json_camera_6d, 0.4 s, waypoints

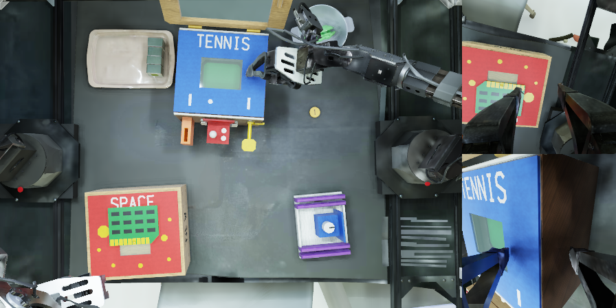R 68 -174 769, -67 -2 74, 74 8 67, 64. L -267 244 593, -4 30 95, -96 26 -12, 39. Camera 886, 2 -3 -100
{"right": {"position": [0.068, -0.174, 0.769], "rotation": [0.070, -0.997, 0.036, 0.741, 0.076, 0.668], "gripper": 0.064}, "left": {"position": [-0.267, 0.244, 0.593], "rotation": [0.287, 0.918, -0.273, -0.957, 0.264, -0.119], "gripper": 0.039}}

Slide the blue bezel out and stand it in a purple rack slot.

{"right": {"position": [0.072, -0.174, 0.778], "rotation": [0.066, -0.997, 0.035, 0.743, 0.073, 0.665], "gripper": 0.064}, "left": {"position": [-0.267, 0.245, 0.593], "rotation": [0.287, 0.918, -0.273, -0.957, 0.264, -0.119], "gripper": 0.040}}
